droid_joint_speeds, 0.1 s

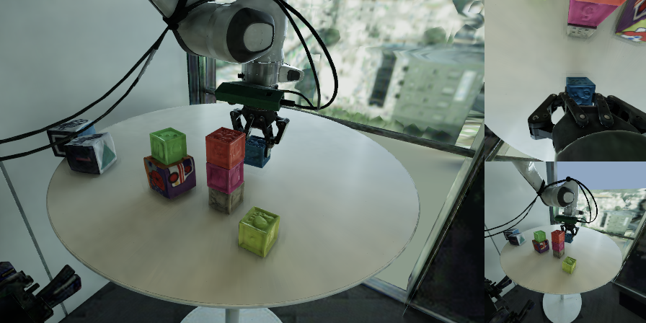R joints -5 38 -3 -92 3 131 -16, 697 -88 61, 2 0 -100, -15 99 0, 50. Camera 146 -404 386, 73 47 -49, 56 -83 4

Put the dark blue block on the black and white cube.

[0.17, -0.56, 0.02, -0.29, -0.04, -0.26, 0.04, 0.89]
